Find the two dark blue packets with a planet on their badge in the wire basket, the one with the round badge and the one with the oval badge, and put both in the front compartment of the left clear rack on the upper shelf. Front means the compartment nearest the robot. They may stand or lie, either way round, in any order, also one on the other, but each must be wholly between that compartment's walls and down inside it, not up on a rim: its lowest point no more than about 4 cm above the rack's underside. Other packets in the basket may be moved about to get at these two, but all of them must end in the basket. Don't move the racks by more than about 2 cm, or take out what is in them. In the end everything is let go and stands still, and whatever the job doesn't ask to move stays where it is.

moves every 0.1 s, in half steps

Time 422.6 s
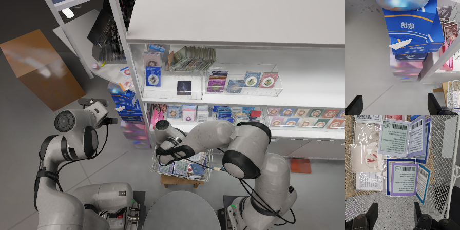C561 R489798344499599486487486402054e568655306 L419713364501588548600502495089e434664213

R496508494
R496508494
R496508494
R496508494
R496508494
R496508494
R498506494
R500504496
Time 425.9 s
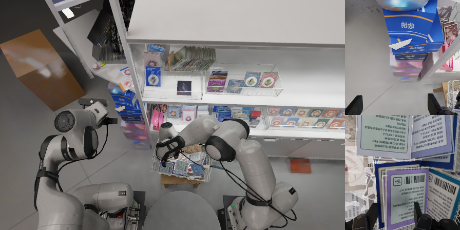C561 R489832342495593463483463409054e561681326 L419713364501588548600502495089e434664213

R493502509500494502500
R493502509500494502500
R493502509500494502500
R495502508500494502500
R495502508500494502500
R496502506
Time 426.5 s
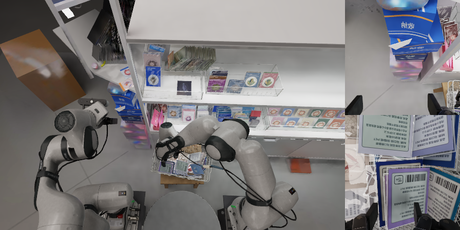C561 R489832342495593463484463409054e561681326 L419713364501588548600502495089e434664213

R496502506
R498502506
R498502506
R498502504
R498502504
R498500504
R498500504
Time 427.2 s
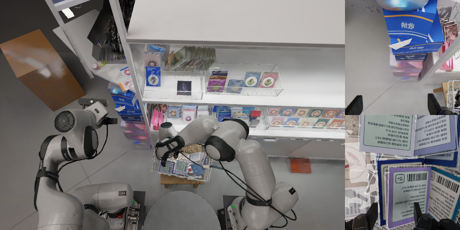C561 R488832342494593463485463408054e560682326 L419713364501588548600502495089e434664213

hold
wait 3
R502508500
R502516500
R502520498
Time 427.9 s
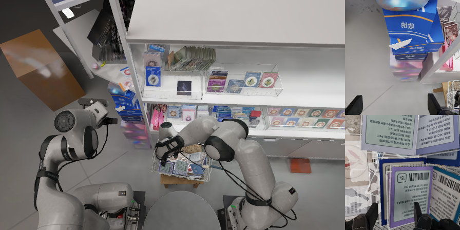C561 R488833343494593463486463408054e560683326 L419713364501588548600502495089e434664213

R502524498
R500522500
R498520502500498500500
R498514502
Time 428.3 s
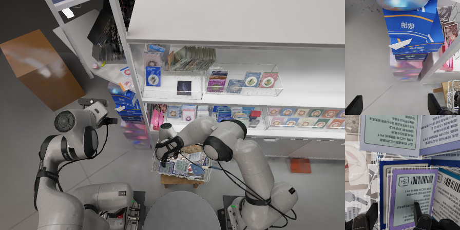C561 R488836342495592462486462409054e559685327 L419713364501588548600502495089e434664213

R498508504
R500504496
R499502490
R499492484
R498482478
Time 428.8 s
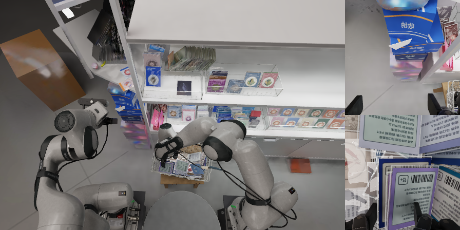C561 R487836342495592462487462408054e559685327 L419713364501588548600502495089e434664213

R500472474
R502462472
R506454466
R509448457
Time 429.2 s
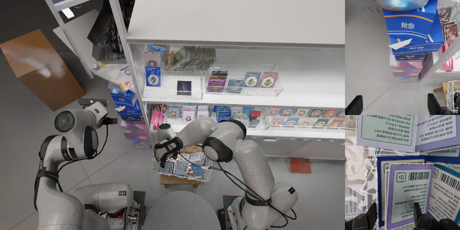C561 R486834341495593463488463408054e559684326 L419713364501588548600502495089e434664213

R523450454498502498492
R537454453496504498492
R553462456492504499490
R565468461490506501495
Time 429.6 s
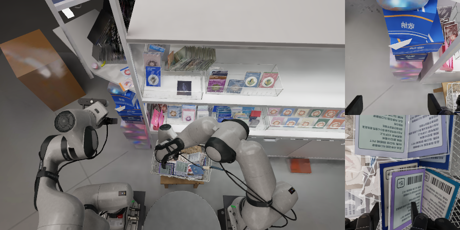C561 R489830337496592462489462408043e560679325 L419713364501588548600502495089e434664213

R572472467490506501492
R574474473490504503500
R569474477492504505495
R559474478494502504500
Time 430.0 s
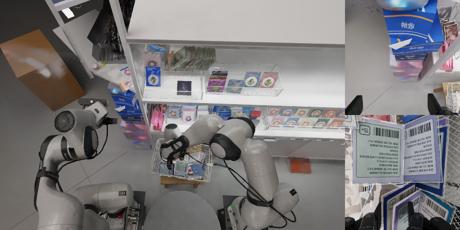C561 R499830336497591458488458410036e565676326 L419713364501588548600502495089e434664213

R541474479496502504500e530464492
R533476480
R529478480
R525480484
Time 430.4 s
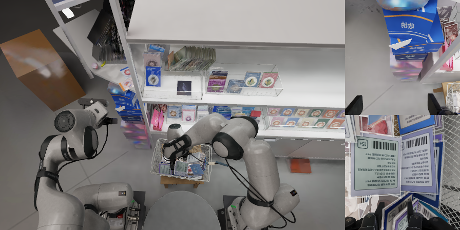C561 R503829334496590457488457411035e567675326 L419713364501588548600502495089e434664213

R527480488
R527482490500504504500
R524482498500504504481
R520484503500504504481
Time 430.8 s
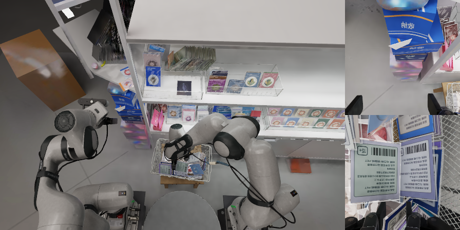C561 R505829334496590456488456411027e568674326 L419713364501588548600502495089e434664213

R516480505500504504469
R512478505500504502478
R510478501500502502486
R510484505502502502490
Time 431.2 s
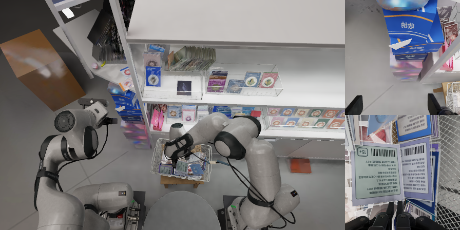C561 R505828334496590456489456411008e569673326 L419713364501588548600502495089e434664213

R513488507502504502491
R513492507502504502493
R513494509502504502494
R513496509502504502494
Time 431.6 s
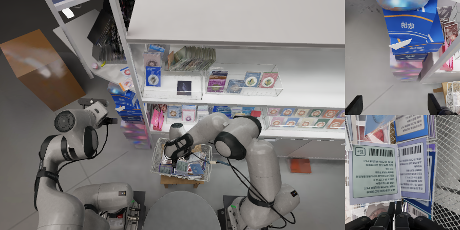C561 R505827334496590456489455411006e569672325 L419713364501588548600502495089e434664213

R513496509
R513496509
R513496509
R513496509
R513496509
R513496509
R513496509
R513496507
R508498503
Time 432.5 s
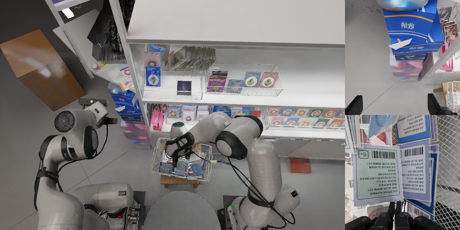C561 R506826336495590456487456411006e570672326 L419713364501588548600502495089e434664213

R504500498
R501500492
R501500492
R501500492
R501500492
R499500492
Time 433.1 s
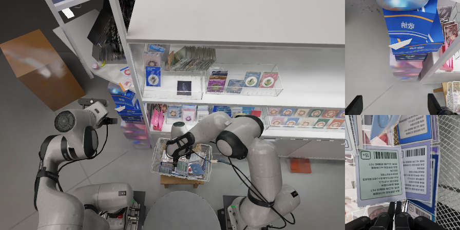C561 R507826336495590456487456411006e570672326 L419713364501588548600502495089e434664213

R499500492
R499500492
R499500492
R499500492
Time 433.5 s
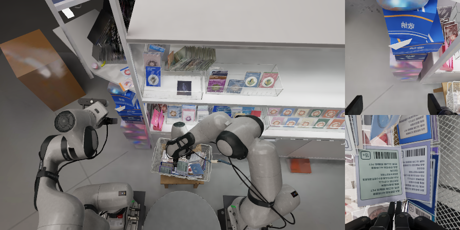C561 R507826336494590457487456411006e570671326 L419713364501588548600502495089e434664213

R499500492
R500500494
R498500496
hold
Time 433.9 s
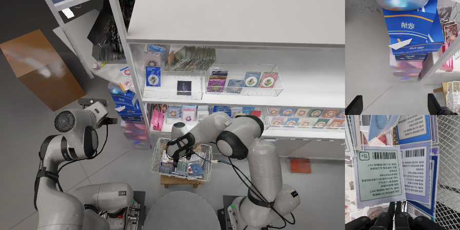C561 R507827335494590457487456411006e571671325 L419713364501588548600502495089e434664213

hold
R498484496
R498470496502500500494
R498436502516500499494
R499404510528500496494
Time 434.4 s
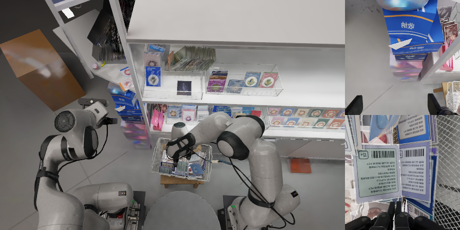C561 R507825335494591458488458410006e571670325 L419713364501588548600502495089e434664213

R501376516538500493494
R505358518543500491494
R509364517543500489494
R515376519539502489494
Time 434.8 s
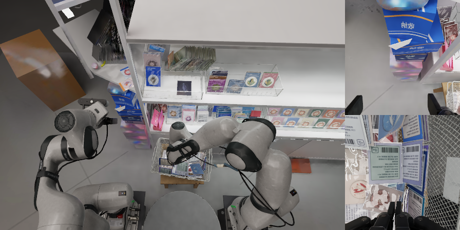C561 R506807339495597476488476404006e573656310 L419713364501588548600502495089e434664213

R517416513528504492494
R515450509518504493494
R511478507510504495494
R507492508506502496494
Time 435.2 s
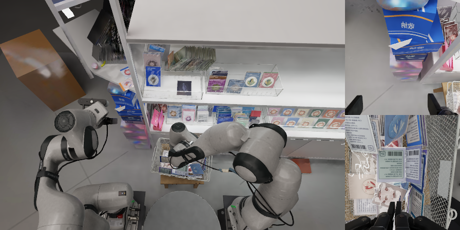C561 R508800339497599484488484402006e576649302 L419713364501588548600502495089e434664213

R501496508504502496494
R497496508
R494494506
R494494506
R494494506
R494494506
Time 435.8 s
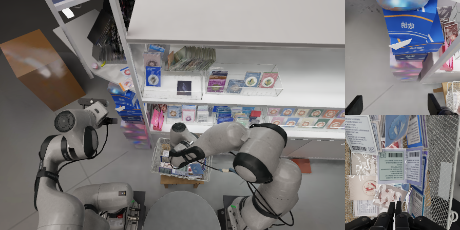C561 R508800339498599484487484402006e576649302 L419713364501588548600502495089e434664213

R494494506
R492494507
R492494505
R492494505
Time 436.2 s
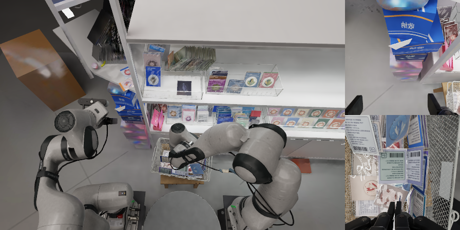C561 R508800340498599486487486402006e576649301 L419713364501588548600502495089e434664213

R496494504
R496496506
R496496506
R496496504
R496496504
R496496504
R496464500506498500494
R498432498512496499494
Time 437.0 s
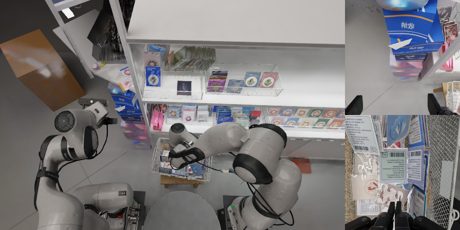C561 R507798340498599487487487402006e576648300 L419713364501588548600502495089e434664213

R499388492518492499494
R507356481522490496494
R519336479526488494494
R527328478528486494494
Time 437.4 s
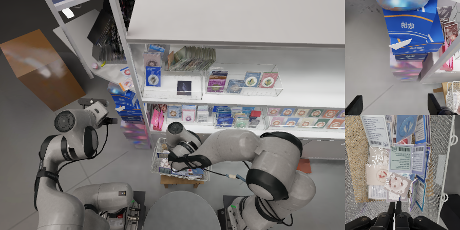C561 R505780341498600498492498400006e583642287 L419713364501588548600502495089e434664213

R537330489526490494494
R544334499526494494494
R549342515524498494494
R552348524524500494494
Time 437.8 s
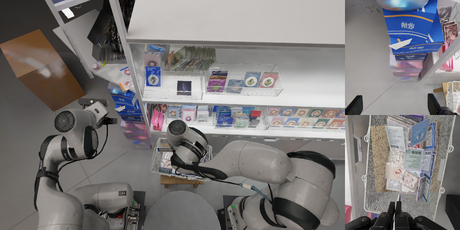C561 R508755342499599512496512401006e594636269 L419713364501588548600502495089e434664213

R552354532522500494494
R551356540522502494494
R549354545522502494494
R545352547522500494494
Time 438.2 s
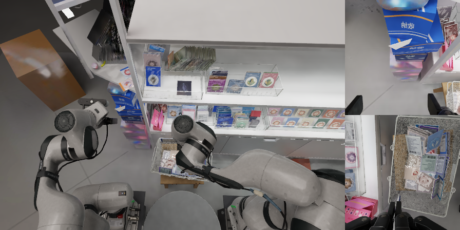C561 R513736347499597523495523403006e603636258 L419713364501588548600502495089e434664213

R544352549520500495494
R542352549520498495494
R542352549520498493494
R542354549520496493494
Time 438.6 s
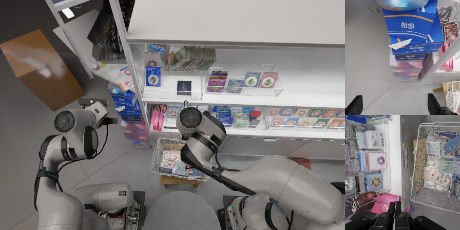C561 R519710355500593537493537407006e608638250 L419713364501588548600502495089e434664213

R540354549520496493494
R538356551518496493494e490506475
R535360564520496493494e479502485
R529366576522496492494
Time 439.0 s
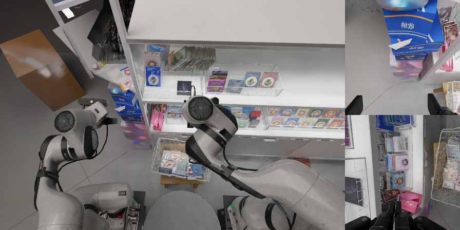C561 R524688363500588548493548413006e610639245 L419713364501588548600502495089e434664213

R518396585519496491494
R508426588517496491494
R499448592515496491494
R489472575509496491494
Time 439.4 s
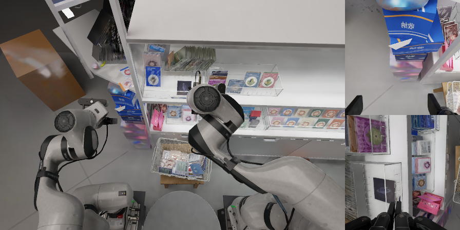C561 R528675373502582558493558419006e607638246 L419713364501588548600502495089e434664213

R480486586510496493494
R475494596510494493494
R472496608514494495494
R474502592510496495494
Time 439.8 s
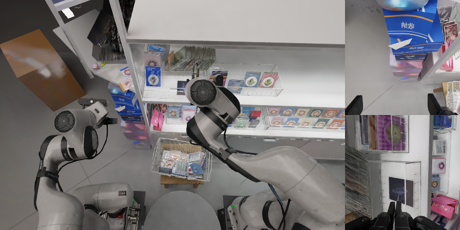C561 R527673384503578563495563423006e604637252 L419713364501588548600502495089e434664213

R475504594510496497494
R473504598510498497494
R473504598512498499494
R477510602508500499494
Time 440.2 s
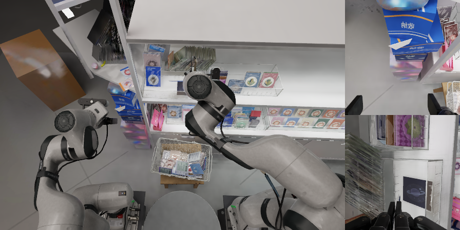C561 R526672396503573568497568427006e601636259 L419713364501588548600502495089e434664213

R479516604
R483520595
R484522587
R485538569494498500494
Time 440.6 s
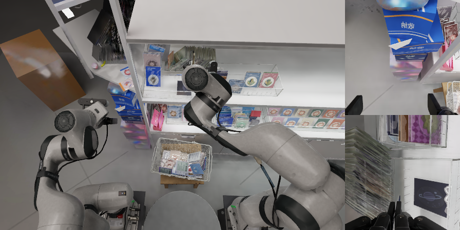C561 R525675407504573569496569427006e598636267 L419713364501588548600502495089e434664213

R486552555490498501494
R487564541488498501494
R486566533488496501494
R488554527490496501494
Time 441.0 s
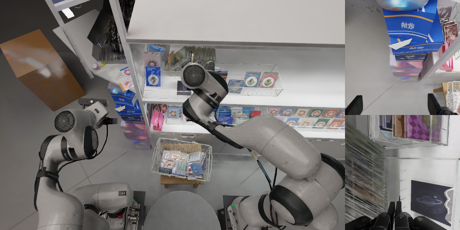C561 R525683411505576565497566425006e596636272 L419713364501588548600502495089e434664213

R490548523492496503494
R491544519492498503494
R493542515494498502494
R493540513494498502494
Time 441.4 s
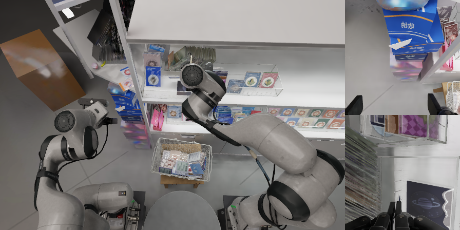C561 R524687412505577564497564423006e595637275 L419713364501588548600502495089e434664213

R493538513494498502494
R495538510494498502494
R495532510
R497532510
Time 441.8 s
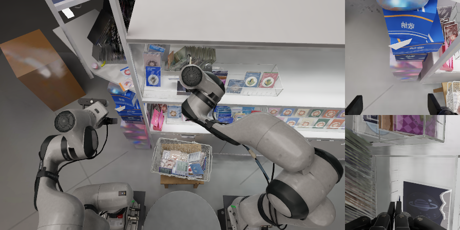C561 R524690412505578563497563422006e595637276 L419713364501588548600502495089e434664213

R497532510
R497530508
R497526508
R497520508
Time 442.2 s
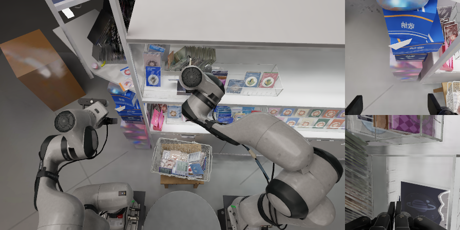C561 R524692412504578562497562422006e595637276 L419713364501588548600502495089e434664213

R497518510
R497516510
R499516510
R499516510
R499516510
R497516510
R497516510
R497516508
